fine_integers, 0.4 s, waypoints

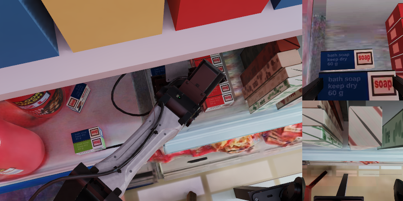R 192 -358 304, 44 0 -90, 0 -100 0, 98. L 378 -73 93, 63 -3 -77, -1 -100 3, 68. Camera 130 41 885, 24 -6 -97, -23 -97 0
19168,-35840,30351,30561,-49,7167,9820,37791,-7251,9315,29306,-46,10449,6785

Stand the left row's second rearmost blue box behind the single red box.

19163,-35835,30351,30563,-47,7165,9820,37536,-6814,6412,29792,-166,10459,6326
